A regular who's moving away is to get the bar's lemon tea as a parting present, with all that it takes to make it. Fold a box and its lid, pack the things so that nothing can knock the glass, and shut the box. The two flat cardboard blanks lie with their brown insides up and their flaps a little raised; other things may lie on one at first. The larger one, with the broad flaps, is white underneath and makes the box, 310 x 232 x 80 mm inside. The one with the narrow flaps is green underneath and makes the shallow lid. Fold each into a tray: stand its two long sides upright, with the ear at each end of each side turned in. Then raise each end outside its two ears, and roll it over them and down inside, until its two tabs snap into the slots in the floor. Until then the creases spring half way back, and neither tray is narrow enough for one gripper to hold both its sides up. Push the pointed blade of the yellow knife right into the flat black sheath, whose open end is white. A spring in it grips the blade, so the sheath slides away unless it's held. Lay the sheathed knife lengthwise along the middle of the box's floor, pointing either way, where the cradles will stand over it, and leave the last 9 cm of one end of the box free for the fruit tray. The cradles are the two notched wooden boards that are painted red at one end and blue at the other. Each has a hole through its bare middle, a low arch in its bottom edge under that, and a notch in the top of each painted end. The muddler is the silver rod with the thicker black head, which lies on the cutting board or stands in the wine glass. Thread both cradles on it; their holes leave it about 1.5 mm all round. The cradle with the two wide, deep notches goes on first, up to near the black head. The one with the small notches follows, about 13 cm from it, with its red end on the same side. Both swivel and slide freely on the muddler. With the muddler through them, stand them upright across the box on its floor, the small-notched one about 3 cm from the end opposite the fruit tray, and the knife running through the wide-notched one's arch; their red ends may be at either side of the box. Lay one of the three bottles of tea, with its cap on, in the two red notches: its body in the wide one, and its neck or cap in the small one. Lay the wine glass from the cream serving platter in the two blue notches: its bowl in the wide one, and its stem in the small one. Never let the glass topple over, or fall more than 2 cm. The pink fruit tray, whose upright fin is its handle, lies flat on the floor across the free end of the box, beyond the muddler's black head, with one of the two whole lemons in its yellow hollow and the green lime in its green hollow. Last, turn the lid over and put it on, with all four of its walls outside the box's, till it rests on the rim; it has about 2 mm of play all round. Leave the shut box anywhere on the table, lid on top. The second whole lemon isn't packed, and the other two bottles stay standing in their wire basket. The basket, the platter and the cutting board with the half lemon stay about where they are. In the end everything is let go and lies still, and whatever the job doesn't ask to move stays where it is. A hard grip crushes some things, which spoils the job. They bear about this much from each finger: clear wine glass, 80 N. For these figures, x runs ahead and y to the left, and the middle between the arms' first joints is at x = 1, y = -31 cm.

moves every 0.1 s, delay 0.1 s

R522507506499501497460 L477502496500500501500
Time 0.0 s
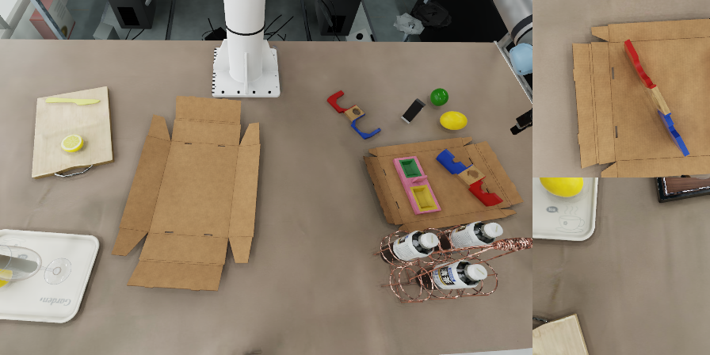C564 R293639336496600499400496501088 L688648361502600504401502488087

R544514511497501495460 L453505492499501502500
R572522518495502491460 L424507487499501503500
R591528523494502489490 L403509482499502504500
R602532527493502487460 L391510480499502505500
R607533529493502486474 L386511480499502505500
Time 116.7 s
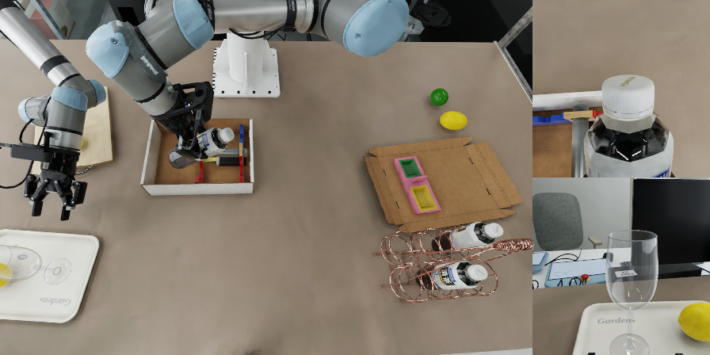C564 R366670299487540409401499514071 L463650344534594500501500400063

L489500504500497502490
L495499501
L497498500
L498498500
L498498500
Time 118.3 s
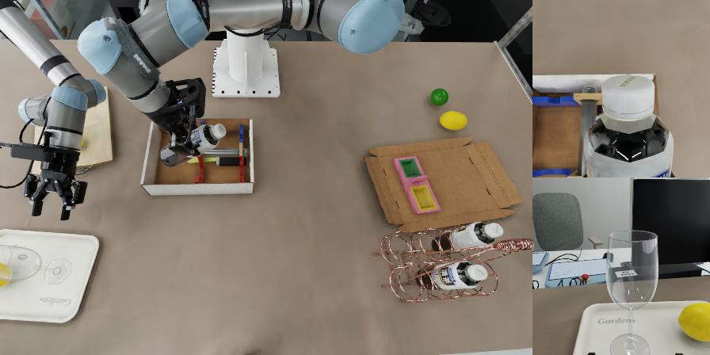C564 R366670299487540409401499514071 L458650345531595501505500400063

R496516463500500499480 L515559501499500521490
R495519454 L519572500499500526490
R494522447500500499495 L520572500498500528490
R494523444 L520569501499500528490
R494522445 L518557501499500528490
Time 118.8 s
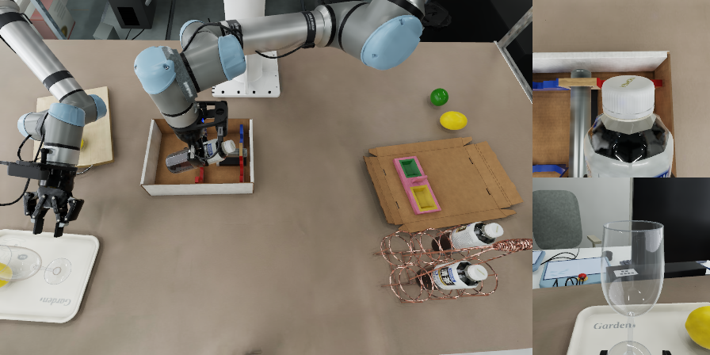C564 R364675288487541410401500514051 L462667346510599500504500400063

R495520448 L516547501499500528490
R496517456 L513537500499500527490
R497514463 L512530500499500526490
R497510472 L511527500499500524490
R498507477 L510525500499500523490
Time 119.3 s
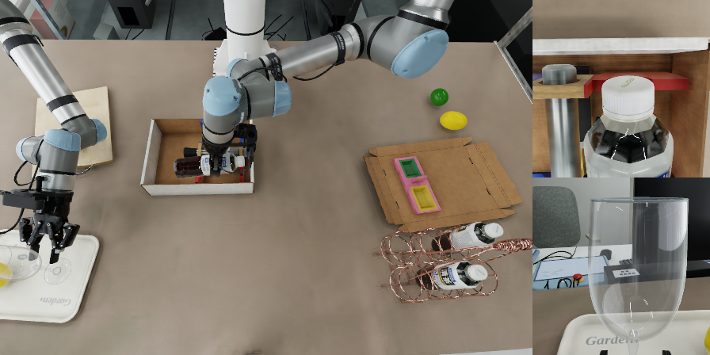C564 R362682274487541410401500514051 L466682346481598499504500400063

R499504484 L509522499499500519490
R500502488 L508520499499500516490
R500500494 L506515499499500510490
R501499498 L505510499500500506490
L504506499
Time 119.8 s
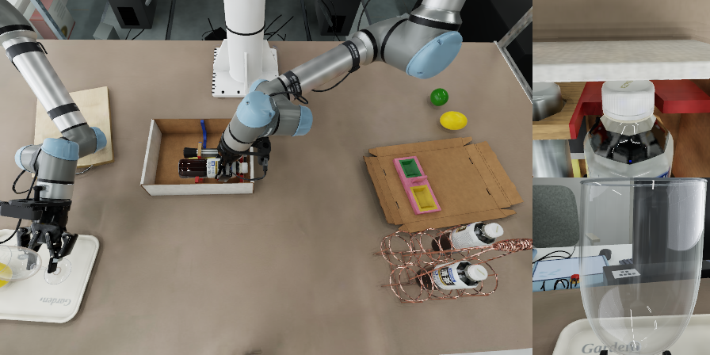C564 R362683270487541410401500514051 L467687346463593498504500400063

L503504499
L503503498
L503503498
L503502498
L502501499
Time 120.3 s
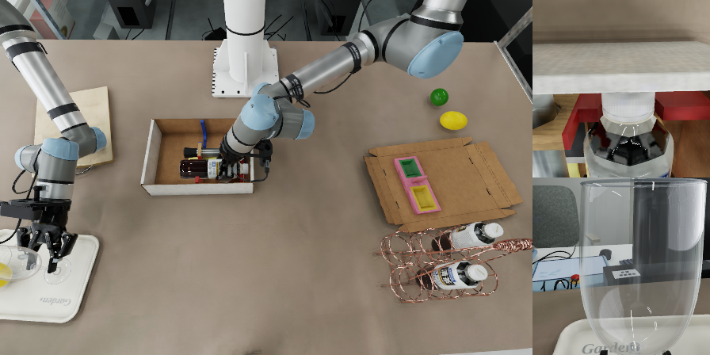C564 R362683270487541410401500514051 L467689346461592499504500400063

hold
hold
hold
hold
hold
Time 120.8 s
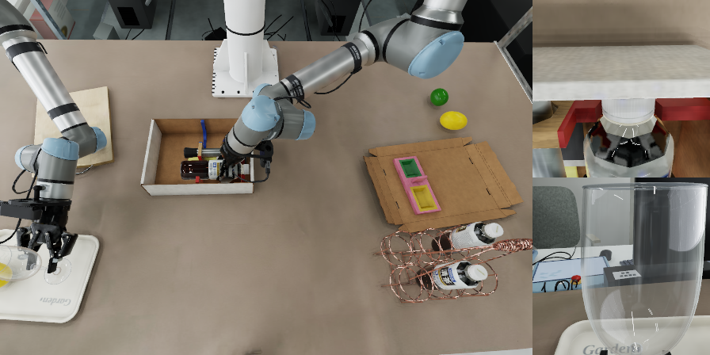C564 R362683270487541410401500514051 L468689346461592499504500400063

R500501500500500500460 L499500500500500500514
R500502500500500500460 L499499500500500500506
R500502500500500500460 L499495500499500500506
L499491500499500500506
R501501500500500500466 L499472500499500500506
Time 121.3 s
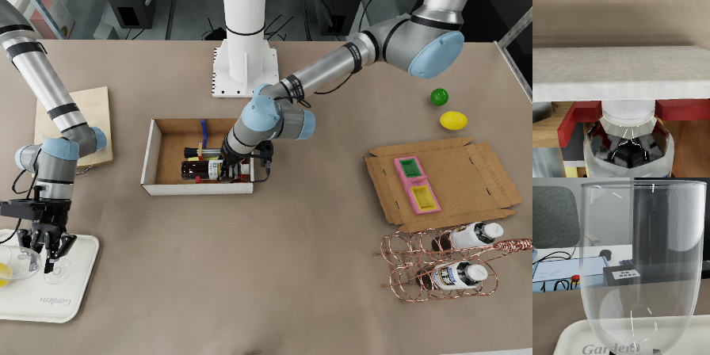C564 R362683270487541410401500514019 L468688346461592499504500400072

R500500500500500500481 L501455500
R500496500500500500489 L507434502
R500492500500500500489 L512417504500500499500
R501475500500500500489 L533422511501502497500
R500459500 L553432517501503495500
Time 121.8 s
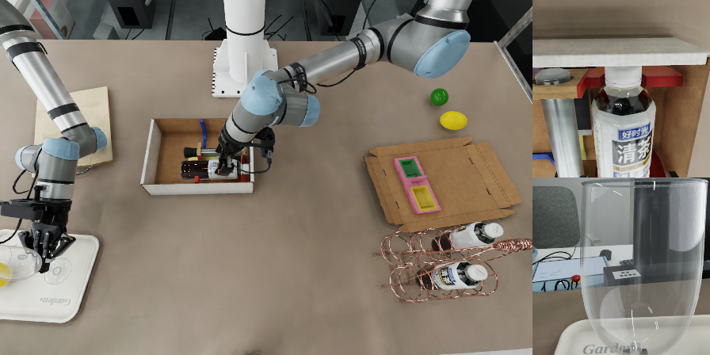C564 R362683270487541410401500514012 L469673346462592498504500400069

R503445502504503498490 L577459524501505493500
R507438505507506497490 L595482530500506491500
R519449512515514493490 L605496533500506490500
R529462519522521489490 L610503534500506490500
R538479525528527486490 L610504534500506490500
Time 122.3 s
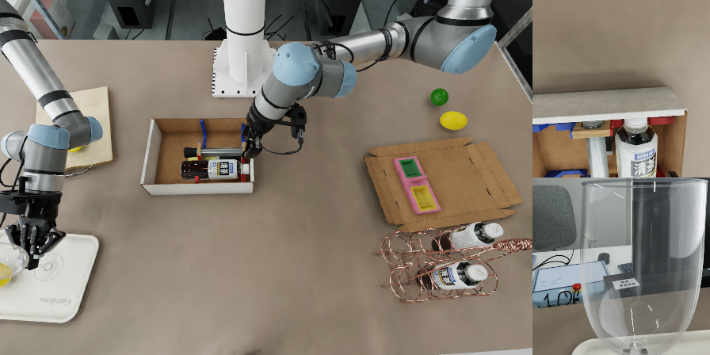C564 R365669271484547413402502519012 L491661353468595500500500400069

R542492530532531484490 L610503534500507490500
R549498534536535481490 L609503534500507491500
R554500537539538480490 L608502534500507491500
R558499541540539478490 L607502534500507491500
R562498544539539477490 L607502534499506491500
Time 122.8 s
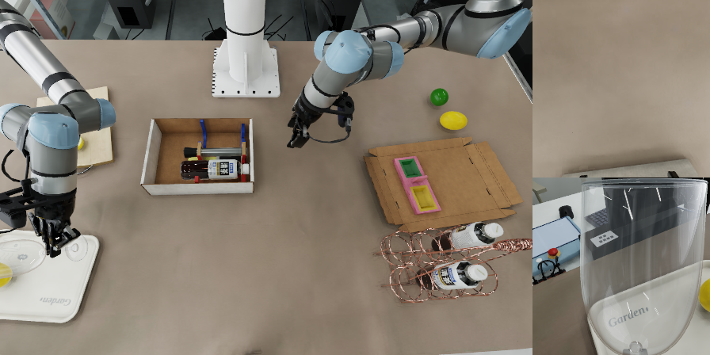C564 R378668279471576442414506550012 L524662362478598501493500400069

R567496550536538473490 L607502534499506490500
R571496555533538470490 L607503533499506490500
R575496560528537468490 L607503533499506490500
R577496563524536467490 L607503533499507490500
R577497564520534468490 L607503533499507491500
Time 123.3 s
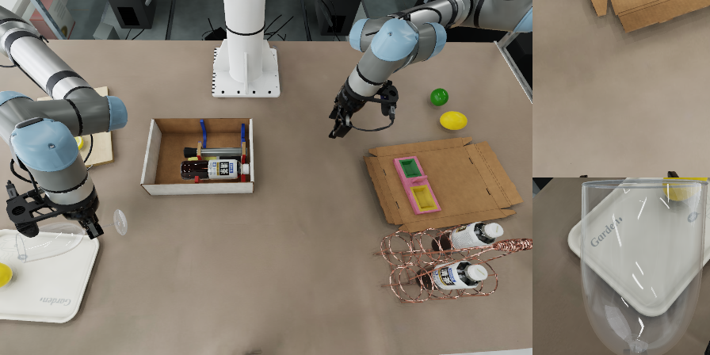C564 R399668294483597484441503581012 L557663372488599501486500401069

R576496565518533468490 L607503533499507491500
R574496567515528471490 L607503533498507491500
R572498570512525474490 L607503533498507491500
R569498572509521477490 L606503533498506491500
R567499573506518480490 L606503533498506491500
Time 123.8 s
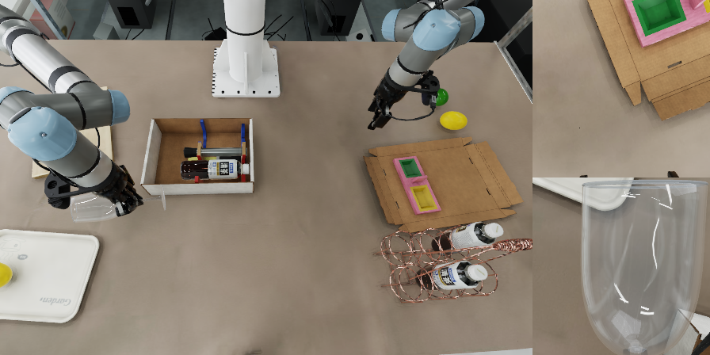C564 R422668314513599502471501596012 L589664382498600500479500402069

R565499574505516482490 L606504533498506491500
R564499574504515483490 L607504533498507491500
R563499575503513485490 L607504533498507490500
R562498575502512487490 L607505534498507490500
R560498577502509490490 L608505534497507490500
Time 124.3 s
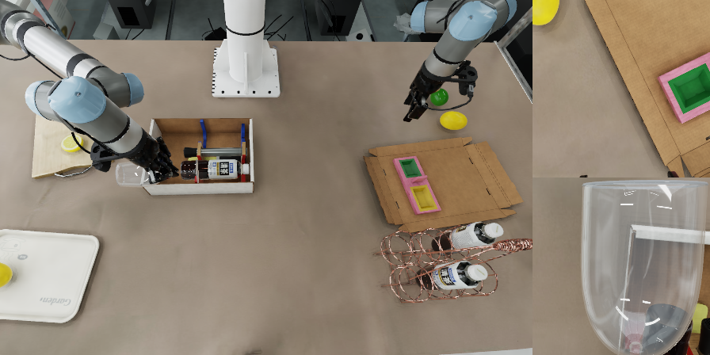C564 R442668335532595503488500599012 L621665391507600498473500404069

R558498578501506493490 L608506534497506491500
R557499579501504495490 L608506534497506491500
R555499579500502497490 L607506534497506491500
R553499577 L602506532497506491500
R550499574500502498490 L596506531498506492500
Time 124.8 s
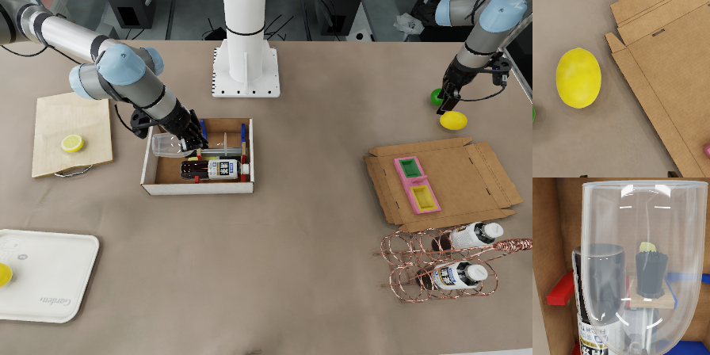C564 R460668359539592502495500600012 L653667401516598494467500406069

R542499562 L580505526498505493500
R536498551 L565504521499504495500
R523498532 L541502514499502497500
R512498517 L523502508
R505498508 L511501504
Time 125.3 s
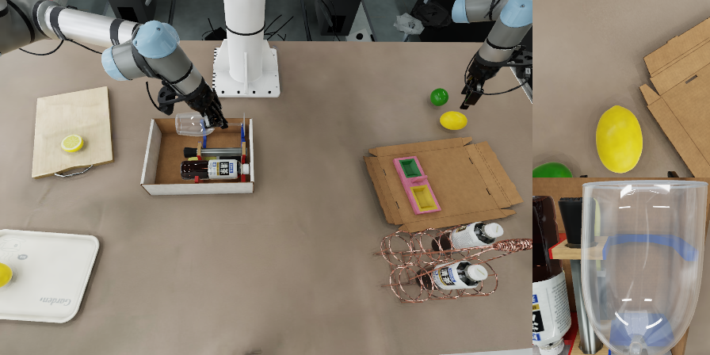C564 R472669376540592502496500600012 L675668407522597491462500407069

R502498503 L505501502
R501498501 L503501501
R500498500 L502501501
R500498500 L502501501
R500498500 L502501501
R500498500
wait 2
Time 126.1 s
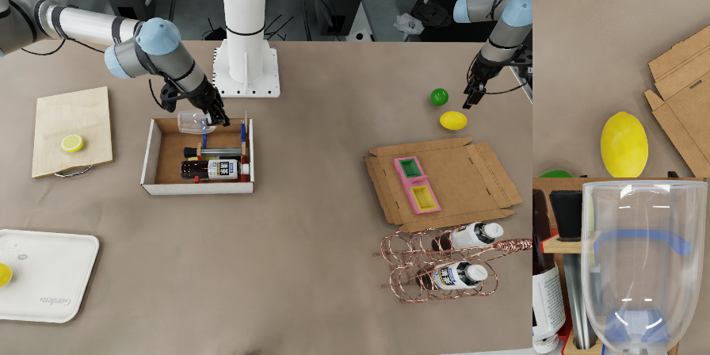C564 R473668377540592502496500600012 L677669408523597490462500407069

hold
hold
hold
R502512501 L500503500500500500516
R505524503 L500507499500500500516
R504535503 L503520498500499500516
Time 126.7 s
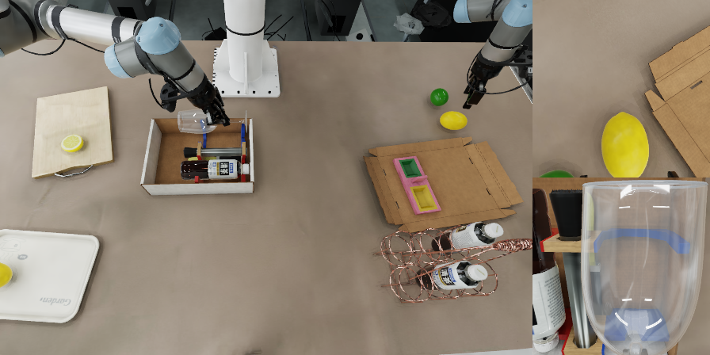C564 R473668377540592501496500600012 L677669408523597491462500407069

R503544503 L505533496500499500516
R502547502 L507546494500498500505
R501548501 L509556493
R500545501 L510557493
R500542501 L510555493500498500500
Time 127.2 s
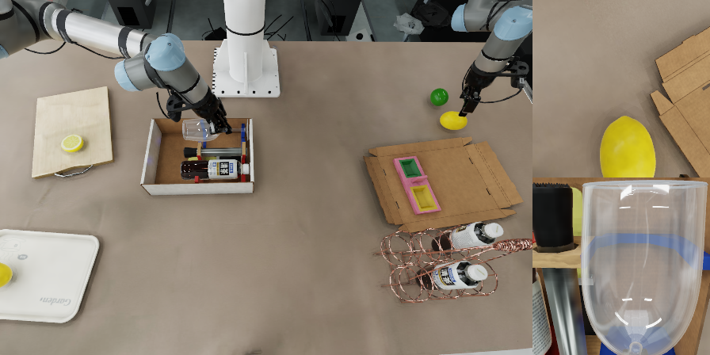C564 R474681378540592501496500600012 L679679407523597491463500407085

R501532501 L508544494
R501523501 L506535495
R501515501 L503523496
R501509501 L501514498
R500505501 L500507498
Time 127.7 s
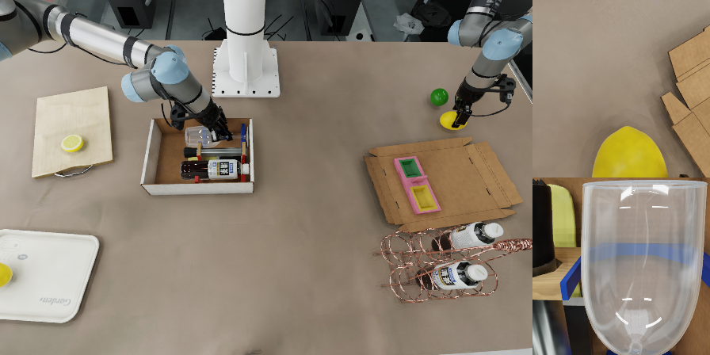C564 R474689378540592501496500600012 L682692406523597492465500407085

R500503501 L499503499
R500502501 L498502499
L498501499
L498501499
hold
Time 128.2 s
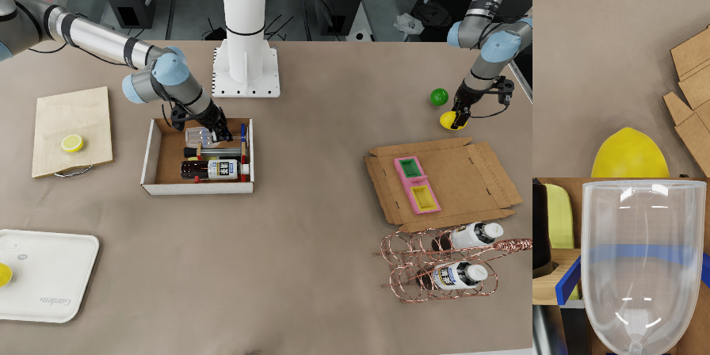C564 R474690378540592501496500600012 L682693406523597492465500406085

hold
hold
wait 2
R501499500500499500515 L500500499500500500460
R501499500500499500515 L500500499500500500460
R501495500500499500515 L500496499500500500460
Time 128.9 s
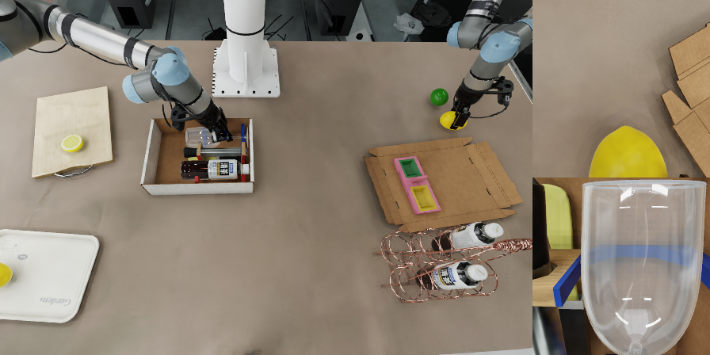C564 R474690378540592501496500600012 L682693406523597491465500406085

R500492500500500500515 L501491500
R499473499500500500506 L500476499500501500460
R498454499 L499462498500501500460
R489432498500498501500 L496454492500504500460
R480415497500495502500 L492451486500506500460
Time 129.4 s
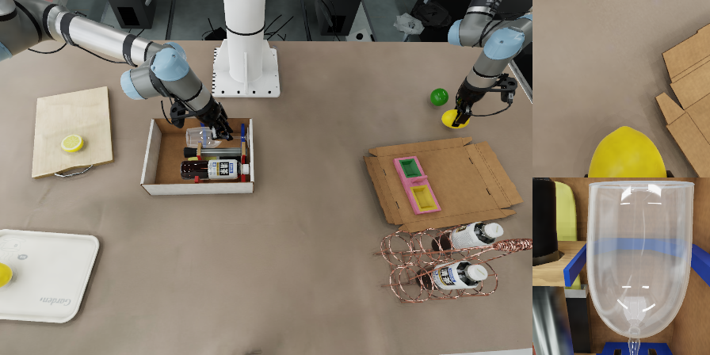C564 R474685378540592502495500600027 L682689405523597491464500407062

R454419495499488505500 L484462473500511500460
R430427493498482507500 L477474462500515500490
R408448491498476509500 L470485450500519500490
R394465490498472511500 L464492440500523500490
R389476489497471511500 L455495426500528500490
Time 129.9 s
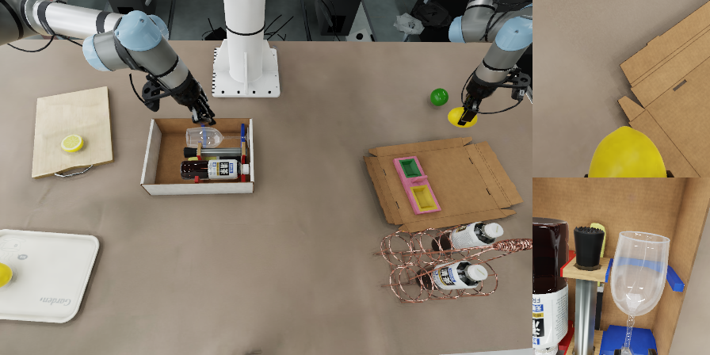C564 R459663376534594506481501598027 L676679396522597488453500412062

R387480489497471511500 L448495414500533500490
R388482489496471511500 L444495407500536500490
R389482489495471511500 L443495403501537500490
R390484489494471510500 L443495402500537500490
R390485489494471510500 L443495403500537500490
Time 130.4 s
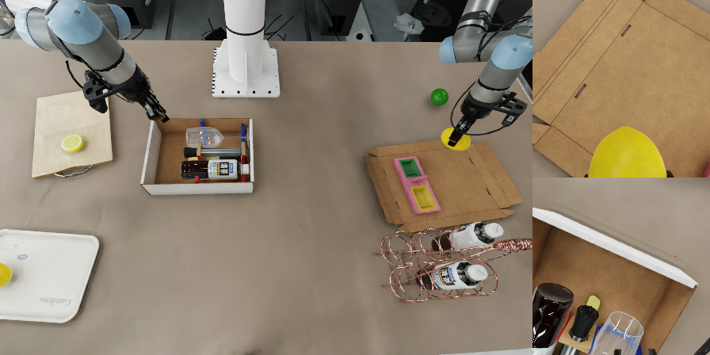C564 R423657373519598511450500586027 L659677368516597481424500435062

R390487489493471509500 L444496405500536500490
R390488489493471509500 L445496407500535500490
R390490489492471508500 L449497415500533500490
R391491489492471508500 L454498422500530500490
R396493490492473507500 L462503436500525500490
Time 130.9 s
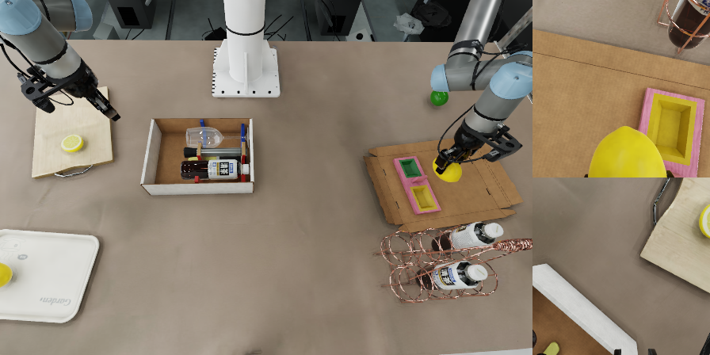C564 R393653369508599508428500569027 L644677343509597477407500464062

R403494490492474507500 L470508448500520500490
R420496492493479505500 L478521462500514500490
R435497494494483504500 L485533473500510500490
R456498496496489503500 L492540486500505500490
R473498498497493502500 L497544497500502500490
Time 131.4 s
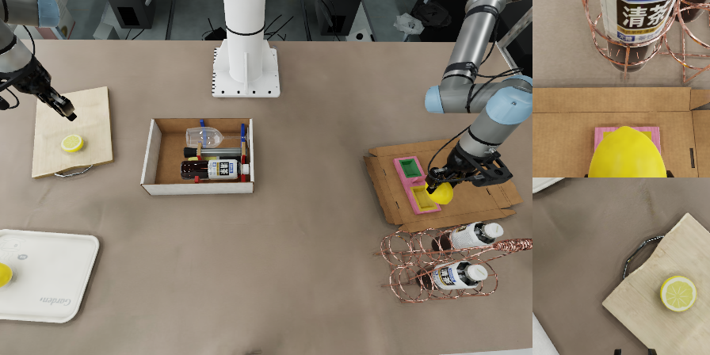C564 R367652367501600501413500549027 L635681328504597476401500483062

R487499499499497501500 L500534502
R497500500 L501524503
L501514503
L500507502
L500504501
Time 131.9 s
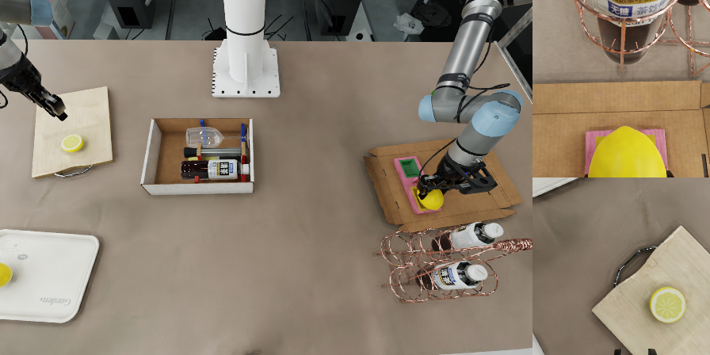C564 R362652366500600500411500545027 L635690327504597476401500484062

L500502501
hold
hold
hold
hold
L500496500500500500520
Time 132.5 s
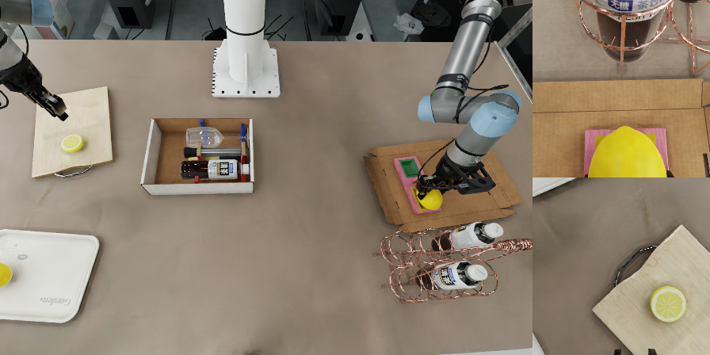C564 R363652367500600500411500546027 L635691328504597476401500484062

L500492500501500500520
L502475504501500500520
L503458507501500500520
L510443523502500500519
L515434538502501500500
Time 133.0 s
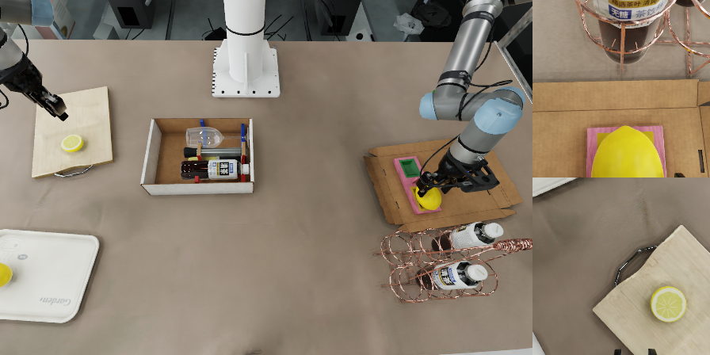C564 R363652367500600500411500546027 L635686329504597477401500484080

L525447562504502501500
L532463582505503501500
L537478595506504501500
L539488601506504501500
L539491602506504501500
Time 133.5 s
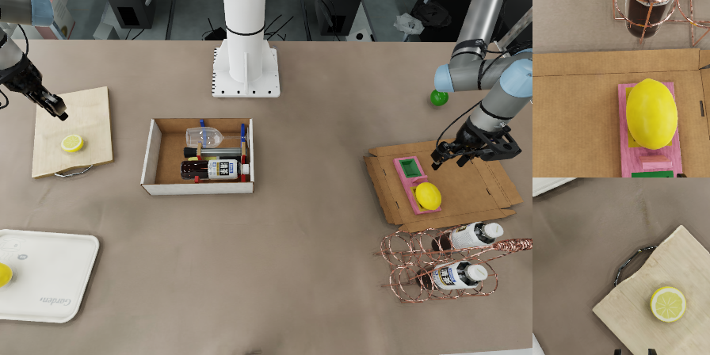C564 R362652367500600500411500546027 L643673347503598481401500486082

L538493602507504501500
L537493602507504501500
L537493601507504501500
L537493601506504501500
L537493600506504501500
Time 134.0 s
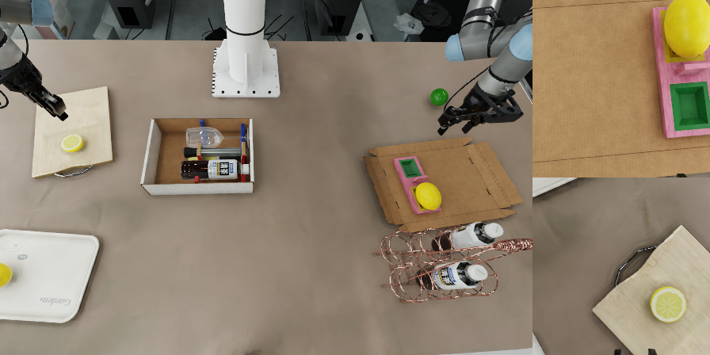C564 R362652367500600500411500546027 L655671378502599487400500490082

L537494600506504501500
L537494600507504501500
L537495599507504500500
L537495598507504500500
L535496592506504500500
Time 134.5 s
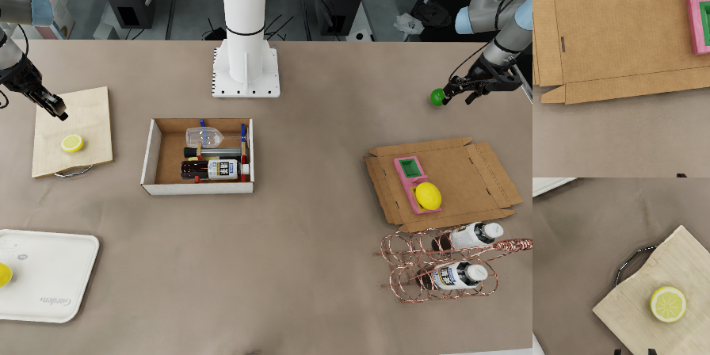C564 R362652367500600500411500546027 L667670408501600494400500494082

L533496586505503500500
L528497571504503500500
L523497557504502500500
L515497536
L508498519
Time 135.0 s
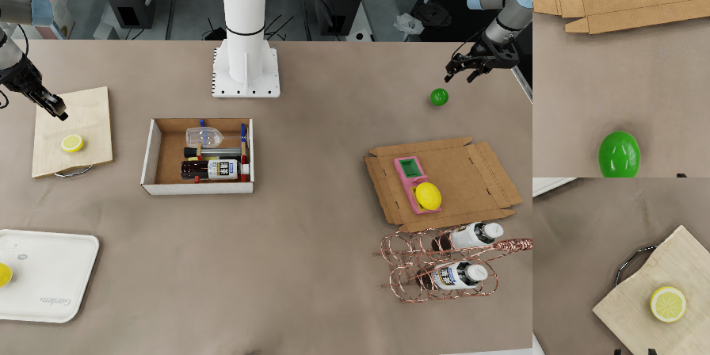C564 R362652367500600500411500546027 L676669432500600499400500498082

L504499508
L502499503
hold
hold
hold
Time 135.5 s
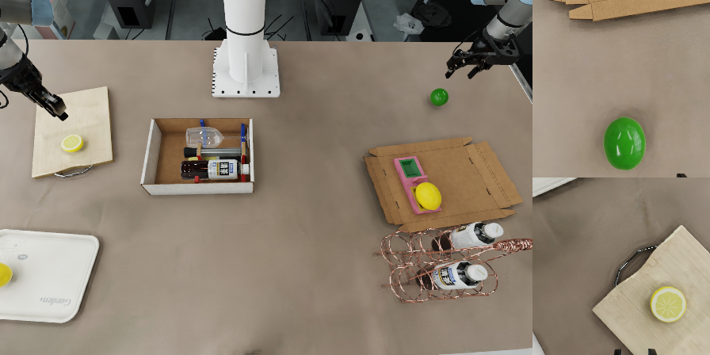C564 R362652367500600500411500546027 L677669435500600500400500498082

hold
L500522500499501500500
L499545500499502500500
L498567499499503500500
L495580498499504501500
L495570499500503501500
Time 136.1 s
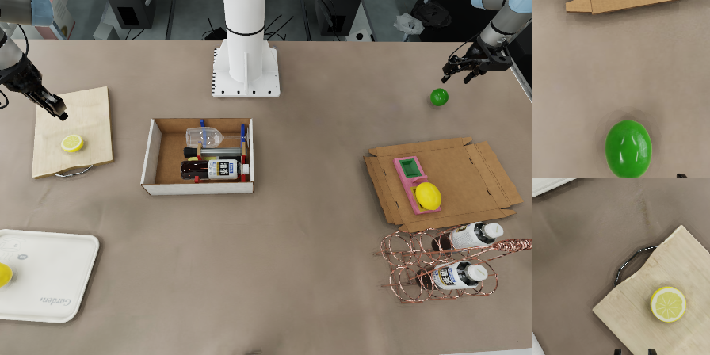C564 R362652367500600500411500546027 L678677435501600500400501500082

L495556499
L496536500
L497521499
L497512499
L498506499
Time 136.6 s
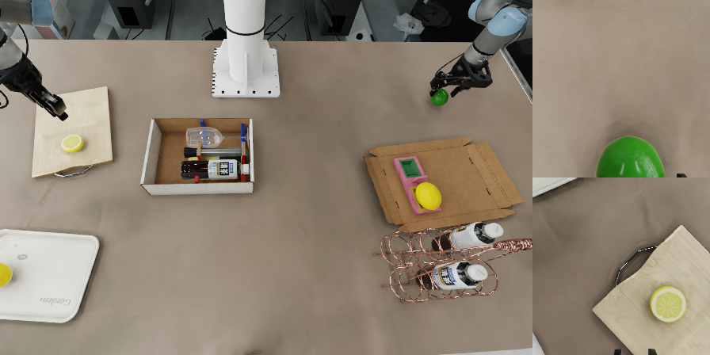C564 R362652367500600500411500546027 L677692435501600500400501502082

L498503499
L498502499
L498501499
L498501499
hold
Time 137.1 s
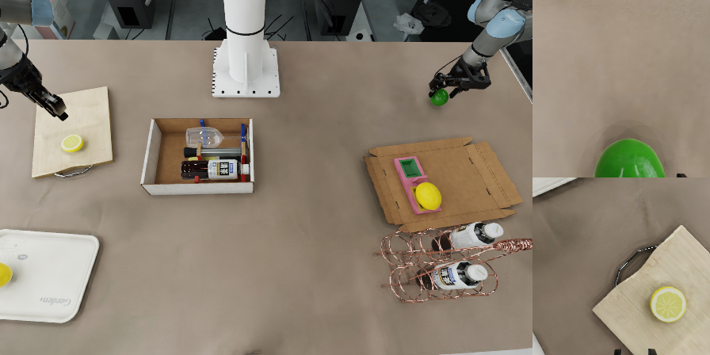C564 R362652367500600500411500546027 L677693435500600500400500502082

hold
hold
hold
hold
L500500501500499500460
L500499501500499500460
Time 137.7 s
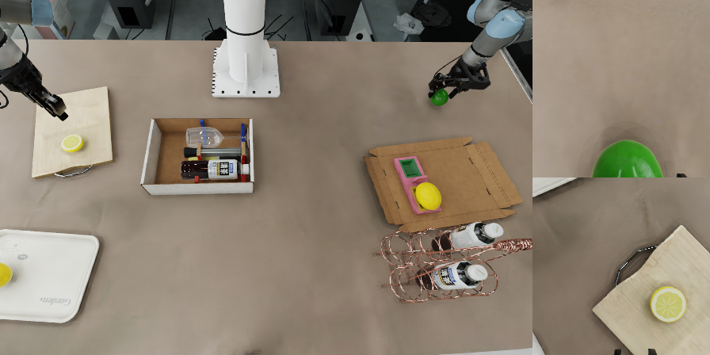C564 R362652367500600500411500546027 L677694435500600500400500502082

L500495501500500500460
L500491501
L500475500500500500460
L500461499500500500460
L497453492500499500460
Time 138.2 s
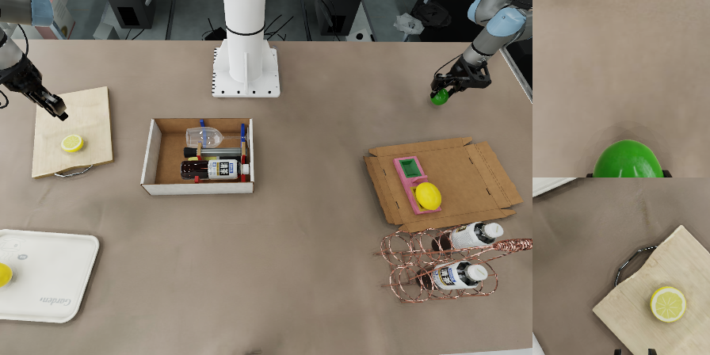C564 R362652367500600500411500546027 L676690435500600500400500502059

L493450486500499500460
L484461472500498500490
L477473461500497500490
L470484449500497500490
L463492439500496500490
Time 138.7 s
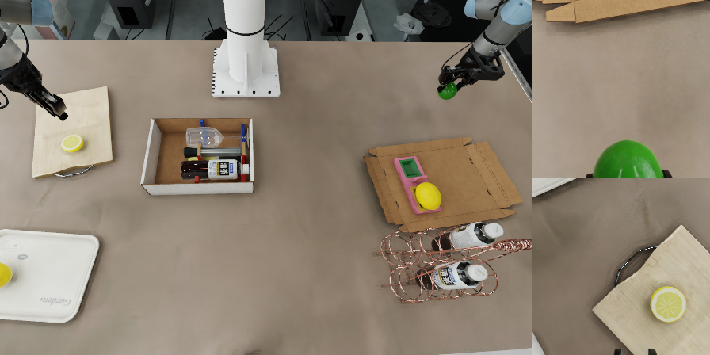C564 R362652367500600500411500546027 L673679429500600500400500500059

L455495425500495500490
L449496413500495500490
L445495406500494500490
L443495402500494500490
L442494402500494500490
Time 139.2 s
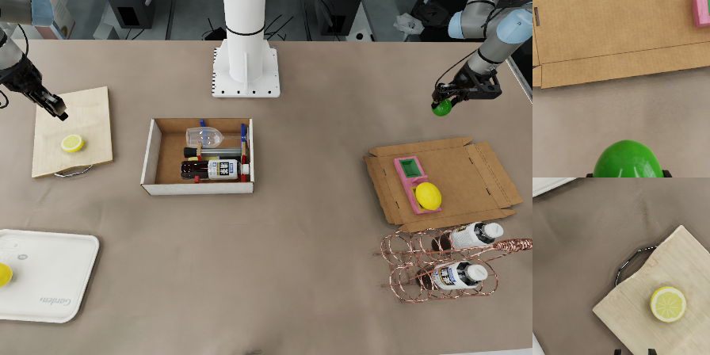C564 R362652367500600500411500546027 L660678407501600500400501495059

L443494403500494500490
L444495405500494501490
L446496407500494500490
L450497415500495500490
L454498422500495500490
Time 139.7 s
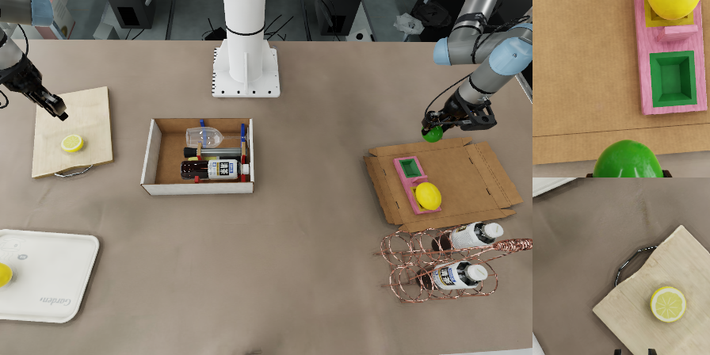C564 R362652367500600500411500546027 L642677378500600500401500488059

L463502436500496500490
L470507448500497500490
L479520462
L485533473
L493540486
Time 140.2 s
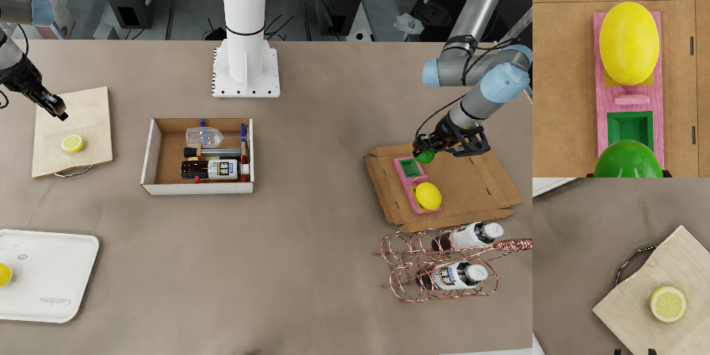C564 R362652367500600500411500546027 L631679359501600500401501485059

L498544496
L501534501
L501523502
L501513502
L501507501
